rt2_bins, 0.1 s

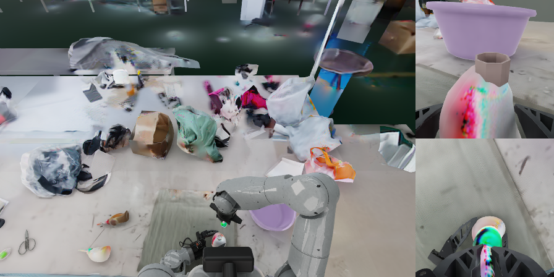R 300 -22 190, 1 0 -100, -53 -85 -1, 10. L 272 -8 41, 46 -86 -23, -88 -48 1, 60. Camera -76 46 1174, 67 1 -74, 0 -100 0

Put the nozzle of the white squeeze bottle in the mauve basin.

0 157 83 130 128 128 78 255 128 128 128 128 128 128 194
